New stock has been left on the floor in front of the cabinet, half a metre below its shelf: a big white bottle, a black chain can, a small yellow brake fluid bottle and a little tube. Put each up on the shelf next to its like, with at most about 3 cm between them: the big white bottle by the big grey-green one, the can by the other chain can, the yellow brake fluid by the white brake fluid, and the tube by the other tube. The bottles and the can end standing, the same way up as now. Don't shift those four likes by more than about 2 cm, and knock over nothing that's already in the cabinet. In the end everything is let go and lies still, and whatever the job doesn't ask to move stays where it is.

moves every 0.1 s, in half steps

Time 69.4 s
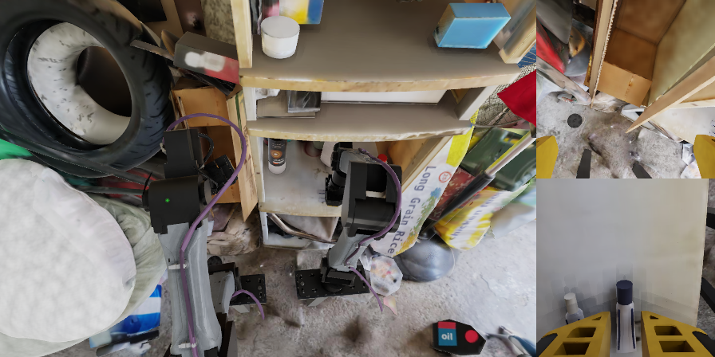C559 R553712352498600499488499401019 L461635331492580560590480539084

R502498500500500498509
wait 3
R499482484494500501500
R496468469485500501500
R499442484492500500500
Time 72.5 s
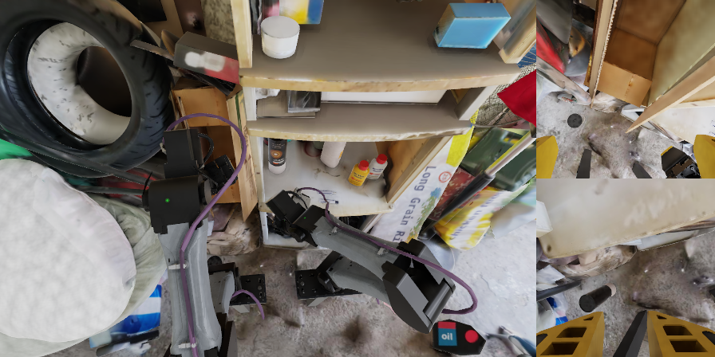C559 R510703330482590541591530473023 L461635331492580560590480539085

R436486493532450504500
R434484493532450504500
R430482492534448505500
R429484490531448506500
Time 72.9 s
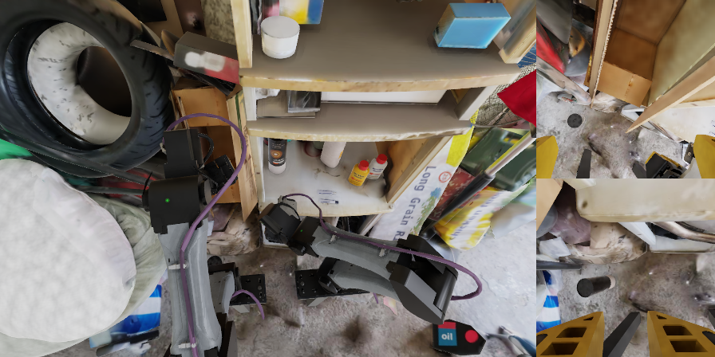C559 R503705326474586543595530497023 L461635331492580560590480539085

R429486488531448506500
R427490487529448506500
R425494485530448504500
R422494484528448504500
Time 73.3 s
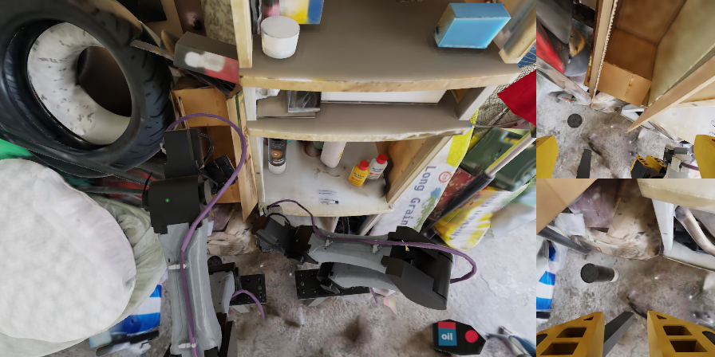C559 R493707321463583542592527528023 L461635331492580560590480539085

R416492483529446508500
R411490486527446509500
R409492486524446511500
R403494487522446513500
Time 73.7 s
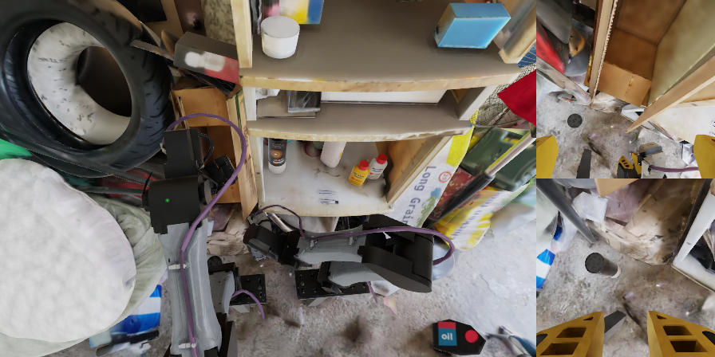C559 R485711318457581539584520551023 L461635331492580560590480539085

R395494485519444516500
R385500495518444520500
R374500507518446524500
R388482510515458525500
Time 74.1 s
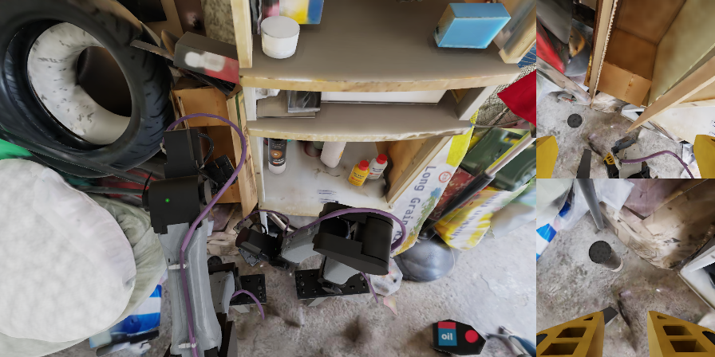C559 R477719316453582532571514569023 L461635331492580560590480539085

R386482518516460530500
R387492522516462530500
R406498520511468525500
R409508515511466525500
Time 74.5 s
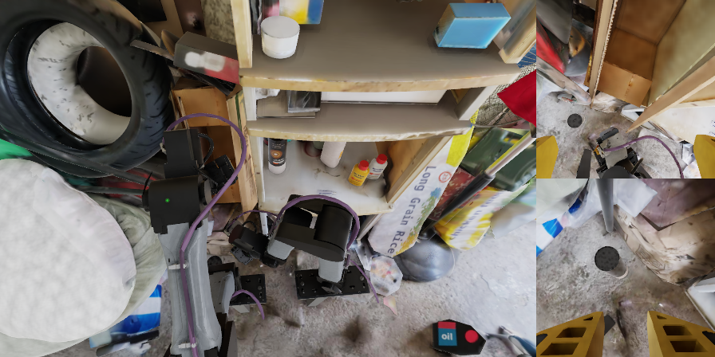C559 R469725318448580529561512578023 L461635331492580560590480539085

R404510513513464527500
R410512511511466525500
R414518511513466527500
R412520513513464529500
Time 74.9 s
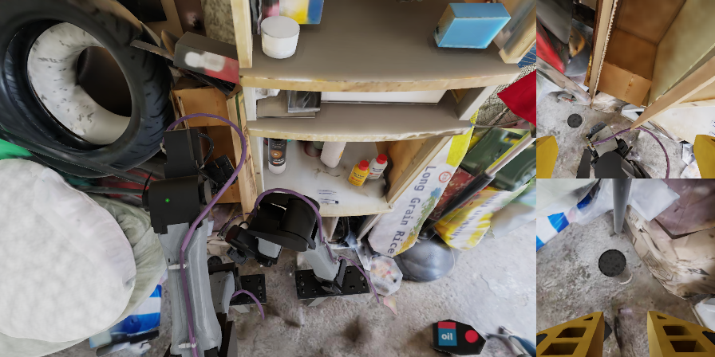C559 R463734318444579524551511585023 L461635331492580560590480539085

R413526515513466527500
R413528517515466529540
R413528519516466532540
R414536522514468531540
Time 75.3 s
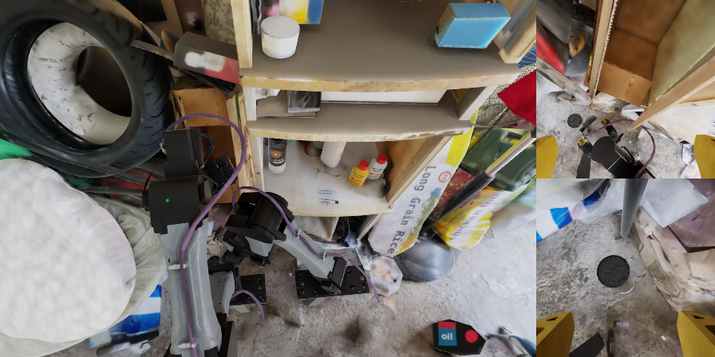C559 R456746320439577520541509591068 L461635331492580560590480539085

R422540515516470532531
R423542509518470534520
R428544504520470535506
R438518502516476532500
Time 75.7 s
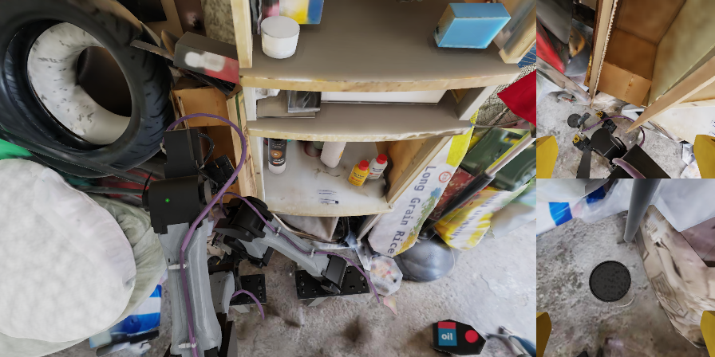C559 R451760321434573517533507594093 L461635331492580560590480539085

R442514496516478532500
R443520489516478532500
R446538483516476532500
R457534479513478527500
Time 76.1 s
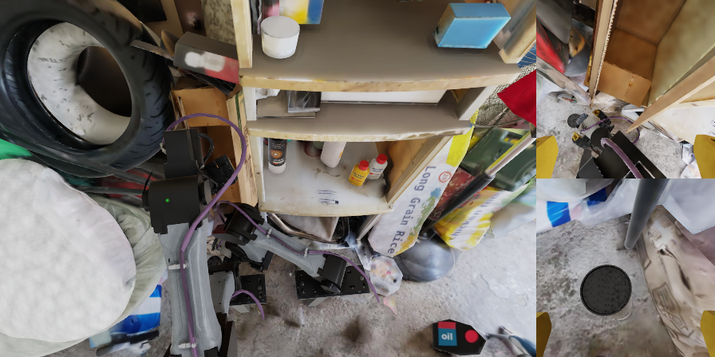C559 R448769321429568518528504596093 L461635331492580560590480539085

R459520480511480525500
R458504485511482525500
R460502488510484522500
R468502485506486520500
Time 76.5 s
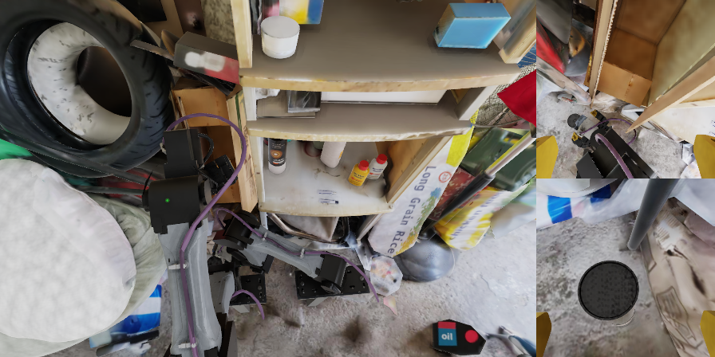C559 R446775320427565518525502597093 L461635331492580560590480539085

R472502486507486518500
R472498486505486517500
R472498488505486517500
R472496486505488515500
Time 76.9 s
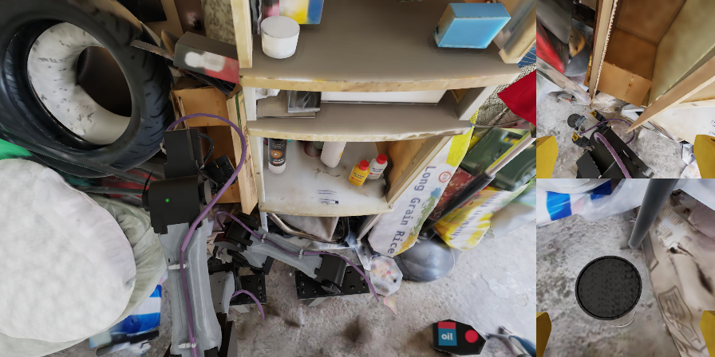C559 R446778320426565518524501597093 L461635331492580560590480539085

R474498487505486515500
R475494485505488515500
R476490489505488515500
R476484489505488515500
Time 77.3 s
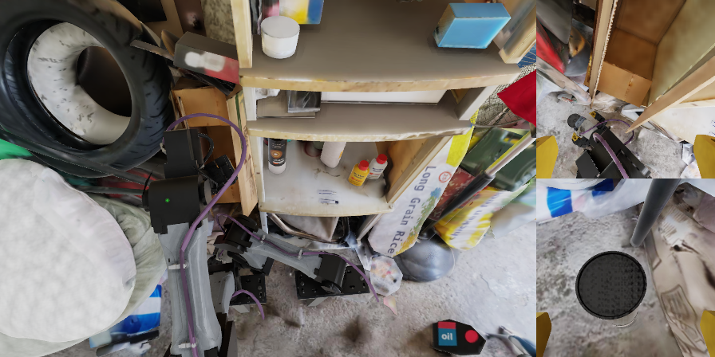C559 R446780319426565517524501597093 L461635331492580560590480539085

R475482491505488515500
R475482491505488515500
R475482491505490515500
R477482491505490515500
R477482491505490515500
R477482491505490515500
R477482491505490515500
R477482491505490515500
R477484491503490515500
R477484491503490515500
R477484491504490513500
R479484492504490513500
R479484492504490513500
R479484492504490513500
R479484492504490513500
R479484492504490513500
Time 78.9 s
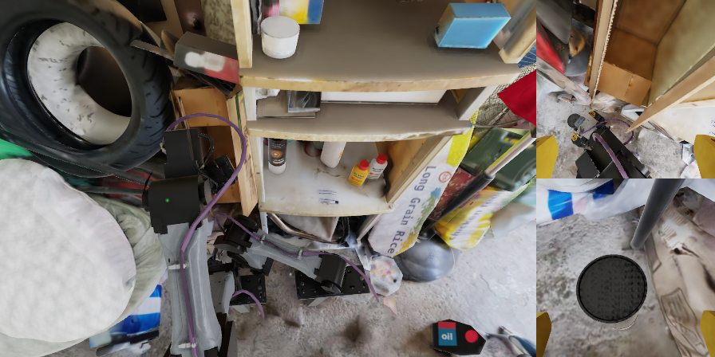C559 R445779319425563517523501597093 L461635331492580560590480539085

R481484492504490513500
R485488491502492511500
R491492494501494506500
R493494495501496504500
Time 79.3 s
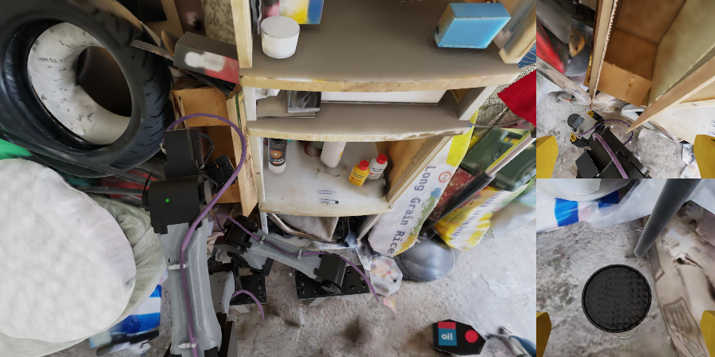C559 R444778318422561516520501598093 L461635331492580560590480539085

R495496495
R495496497
R495496497
R495496497
R496496497
R491512496
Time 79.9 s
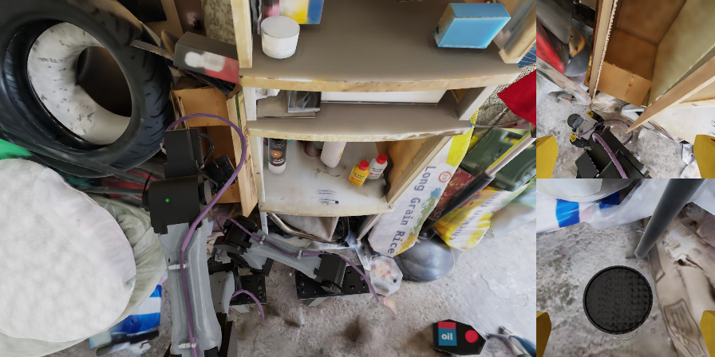C559 R443778318422560516520501598093 L461635331492580560590480539085

R485528493498496500500
R477554491
R476572489497496495500
R480584490495498493500
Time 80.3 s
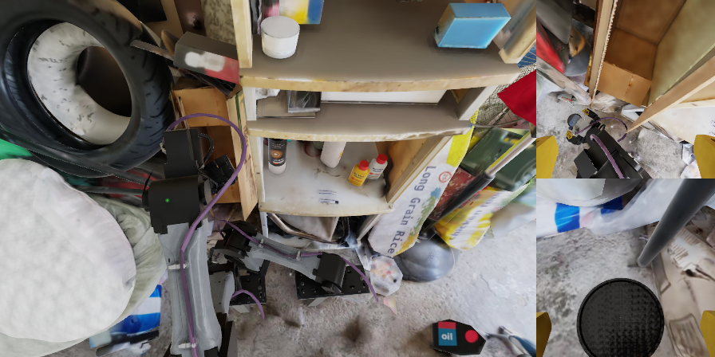C559 R437784318419557515518500598093 L461635331492580560590480539085

R489586492496500489500
R497574495496500489500
R500562498496502489500
R502550500496504491500
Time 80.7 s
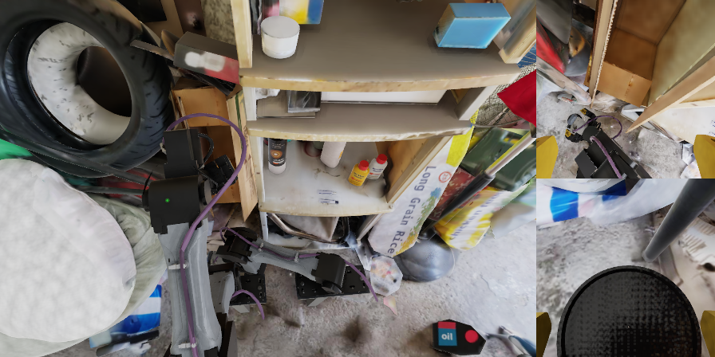C559 R435793317419557514517500599093 L461635331492580560590480539085

R502542500495504493500
R506532499497502493500
R510524500498504491500
R510518500498504491460
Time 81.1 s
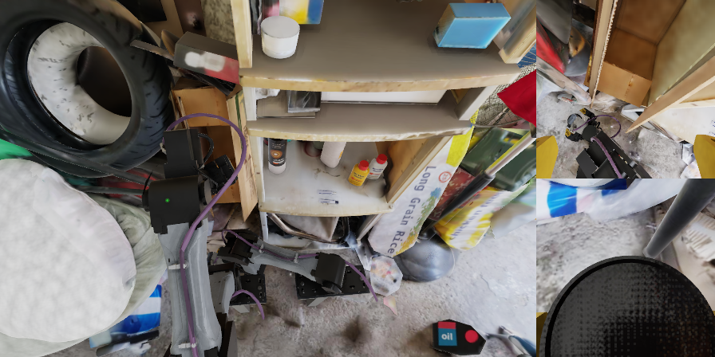C559 R434797317419557514516500599083 L461635331492580560590480539085

R508514500497504493460
R508514500497504493460
R508514500497502493460
R508514500497502493460
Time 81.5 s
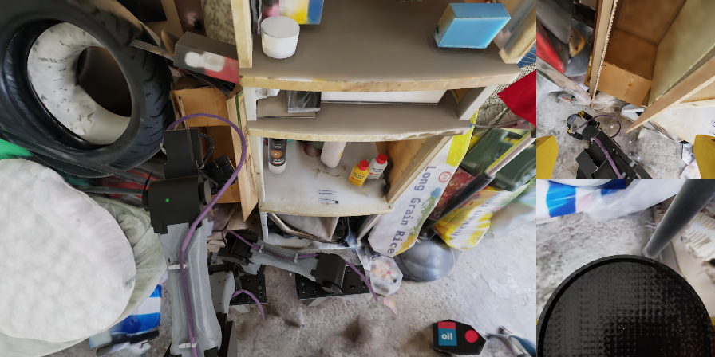C559 R434797317419557514517500599063 L461635331492580560590480539085

R508514500497502493460
R502494500496502497490
R495476503498502500490
R485440505501502506490
R469402510503500515490
R465360511506496522490
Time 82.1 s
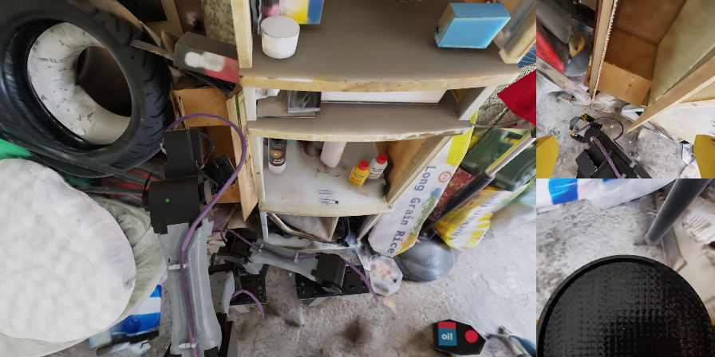C559 R440796315423563513517501599063 L461635331492580560590480539085

R445366518507496526490
R430376523510496533490
R430356523513492539490
R466338516510490533490
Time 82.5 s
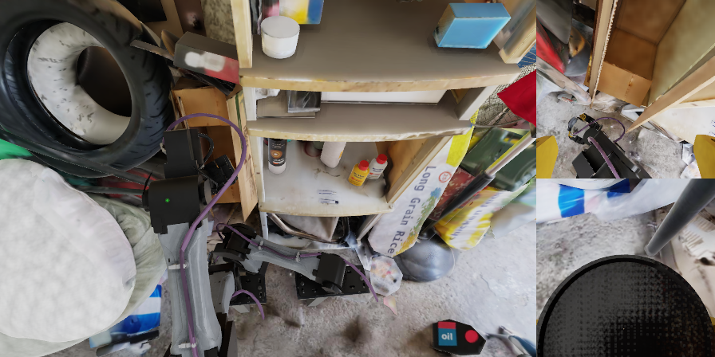C559 R439786315422562511515501599063 L461635331492580560590480539085

R471352515509490528490
R476340520510490531490
R484336521512488531490
R482352519513490529490
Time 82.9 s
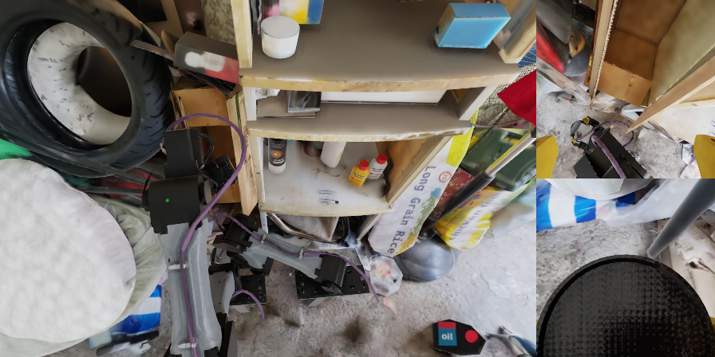C559 R445773314422562508512502599063 L461635331492580560590480539085

R489348516511486529490
R499348514511484527490
R520330510509482524490
R533332509508480522490
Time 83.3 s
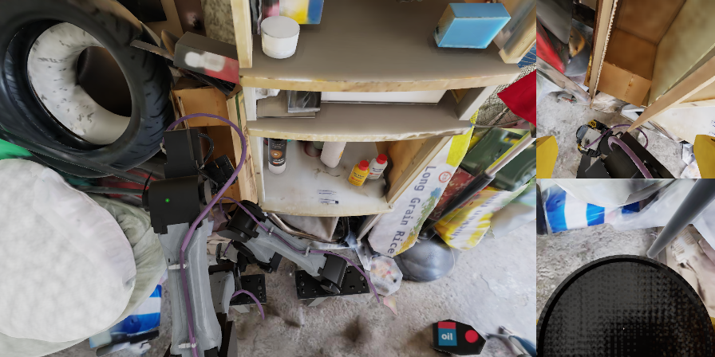C559 R453757314422563504507502600063 L461635331492580560590480539085

R536342505508478520490
R542352502507476518490
R552366496505476513490
R563384492502478511490
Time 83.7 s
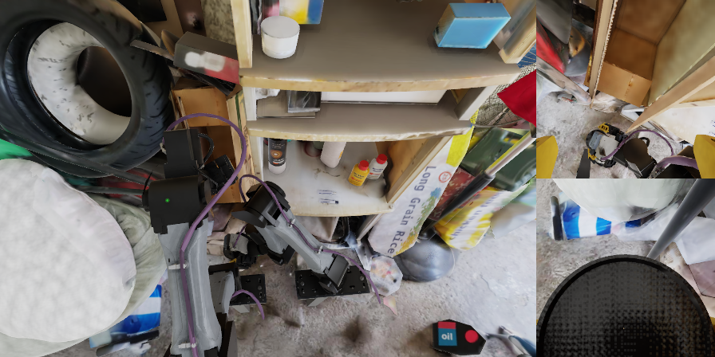C559 R463737315420560501501500600063 L461635331492580560590480539085

R570398487500480508490
R570412485497482505490
R570420485497484505490
R562430488495486505490
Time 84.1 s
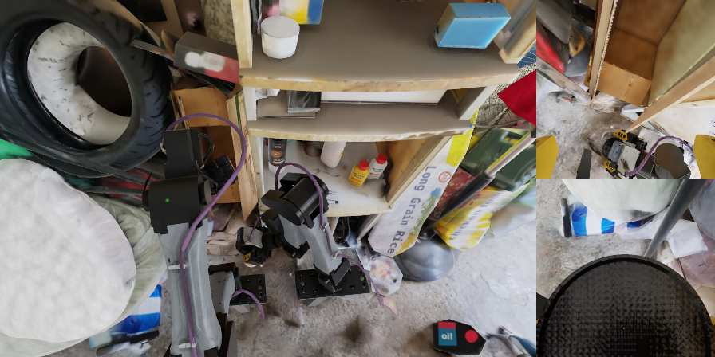C559 R475724317420560499499500600063 L461635331492580560590480539085

R558438487493488505490
R553446482491490504490
R551448478489492504490
R549448477487496504490
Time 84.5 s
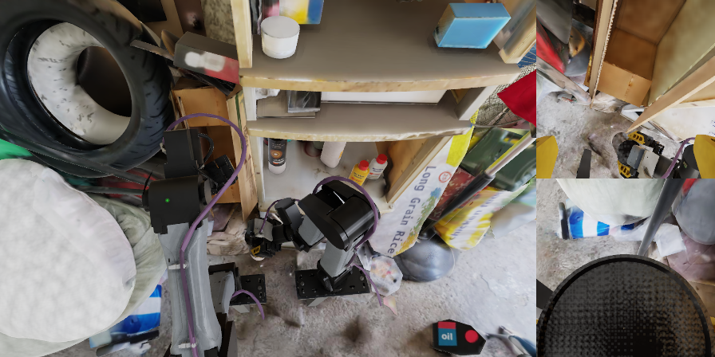C559 R483715320419559502501498600063 L461635331492580560590480539085

R547444479487498504490
R542436482487502505490
R537430487489504506490
R533418490488506508490
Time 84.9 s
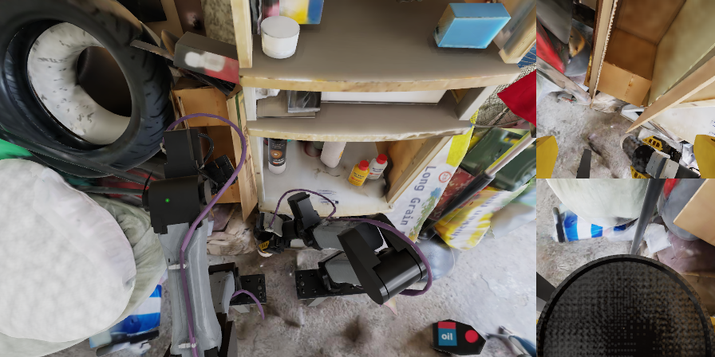C559 R490706321420559507508499600063 L461635331492580560590480539085

R529406498490508508490
R529392498492512509490
R532386494490516508490
R536376493490520510490
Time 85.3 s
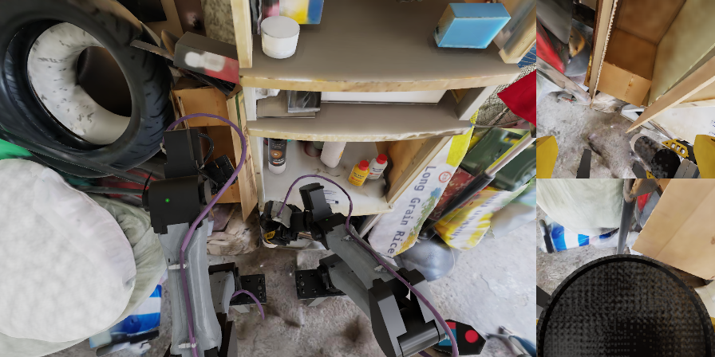C559 R496691325420558518519496598063 L461635331492580560590480539085

R539370498488526510490
R542366515489530512490
R541364529493532513490
R536390544495528513490
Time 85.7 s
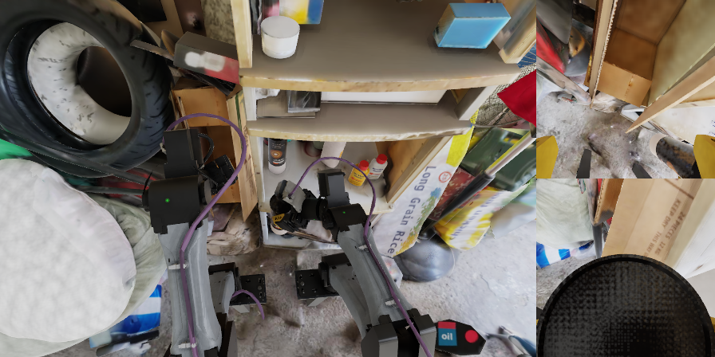C559 R504672332424556533538496593063 L461635331492580560590480539085

R527414550499522514490
R522432555501518515490
R514446542504512513490
R512442551510512512490
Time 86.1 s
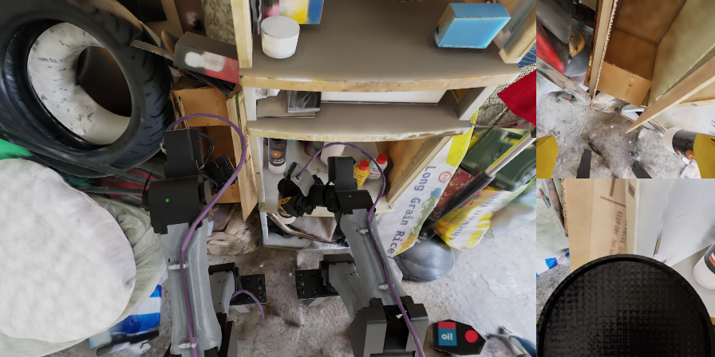C559 R509668340428558539548501588063 L461635331492580560590480539085

R513438566518512512490
R519436587520516512490
R514438572522512511490
R513438578525512509490
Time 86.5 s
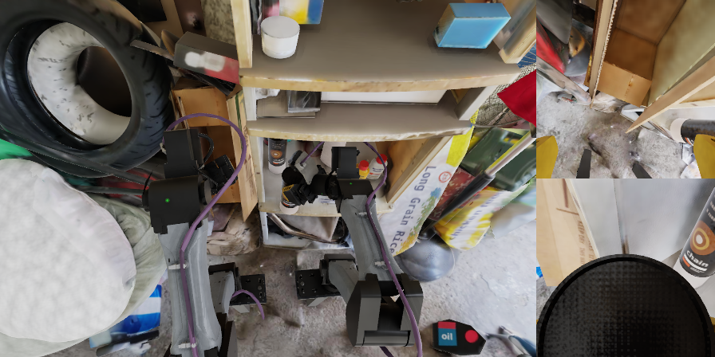C559 R512668349430557543554503584063 L461635331492580560590480539085

R511442586524514505490
R517446599522518504490
R515448609522520502490
R510446612524518503490
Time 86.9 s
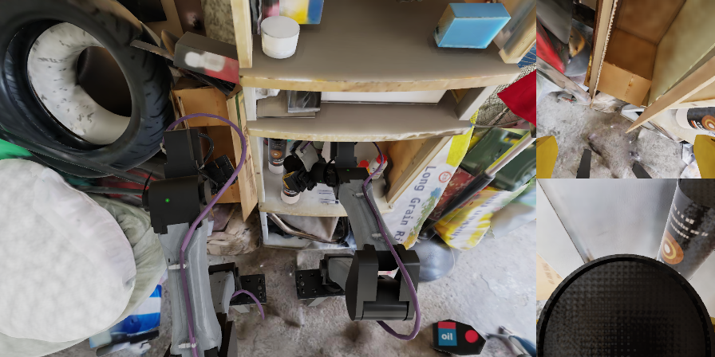C559 R514669361434558548560503580063 L461635331492580560590480539085

R505444597524516503490
R498450591524512503490
R489456586522508502490
R482470570520504504490
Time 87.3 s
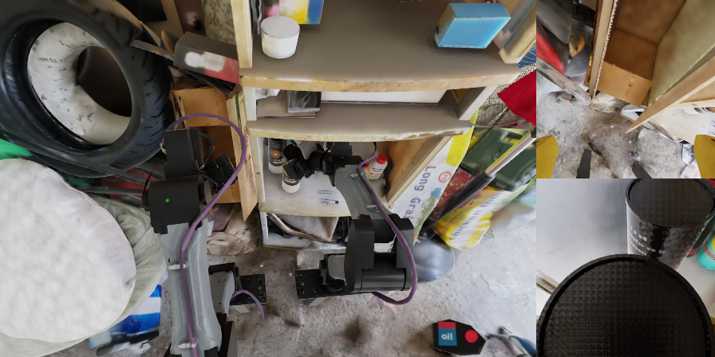C559 R514671372437559551564502577063 L461635331492580560590480539085

R482478549518504504490
R487476532518502504490
R492480521517502505490
R495492513513502505490
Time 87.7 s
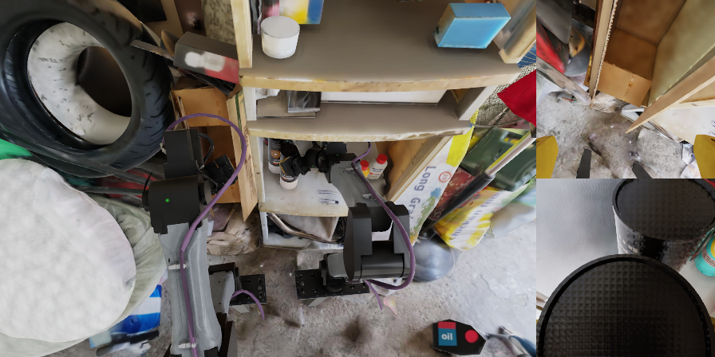C559 R512673376438558552564500577063 L461635331492580560590480539085

R496500507509502504490
R502508498500504500490
R504518493494504499490
R507524487490504498490
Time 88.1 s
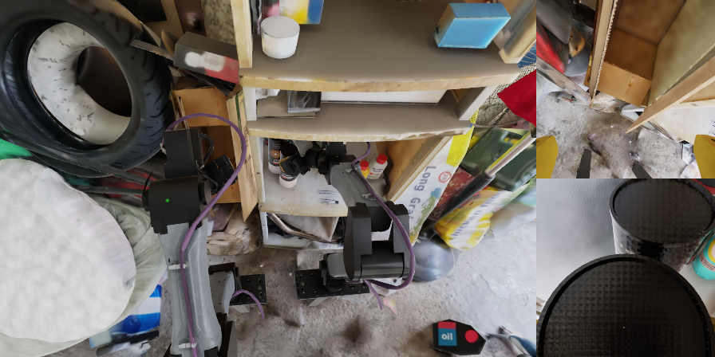C559 R512673376438557553565499576063 L461635331492580560590480539085

R507530485488504498490
R507530483488504498490
R510534482486504497490
R511540478482506496490
R511546476480506496490
R514550472478506496490
R514550472479506494490
R512550472478506496490
R512550472478506496490
R514550472478506496490
R514550472479506494490
R512550472478506496490
R512550472478506496490
R514550472478506496490
R514550472478506496490
R512536480482506496490
R511524486486504499490
R510512492490504500532
R509498498492504500532
R509498498492504500526
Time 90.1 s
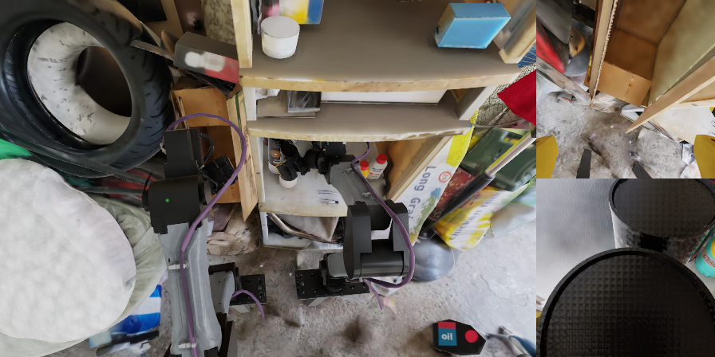C559 R512674376438558552565501576092 L461635331492580560590480539085

R508492500
R517488487496502501500
R524488474496498501500
R542482455
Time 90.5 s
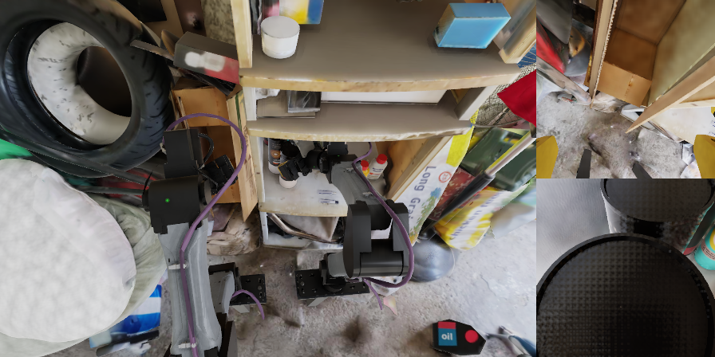C559 R515675375439560552566502575093 L461635331492580560590480539085

R551474437497496504500
R549476416500494500500
R540494400501494496500
R526512399497492495500
